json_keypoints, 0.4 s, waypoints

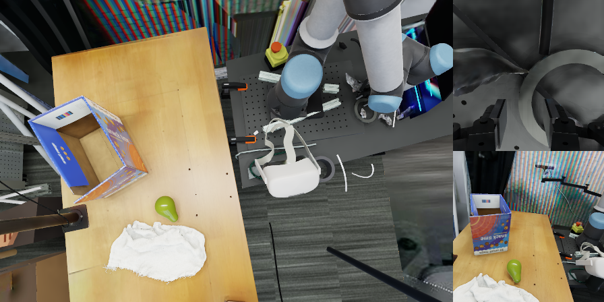R -291 20 -28, 23 2 -97, -70 70 -15, 30. Camera 254 340 899, -1 -17 -98, -100 8 0
{"arm": {"points": [-318.1, 17.6, 88.8, -273.0, 2.2, -24.1, -308.1, 37.1, -31.8]}}

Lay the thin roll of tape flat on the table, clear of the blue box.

{"arm": {"points": [-312.4, 18.8, 69.7, -266.9, 3.2, -43.1, -302.1, 38.3, -51.0]}}
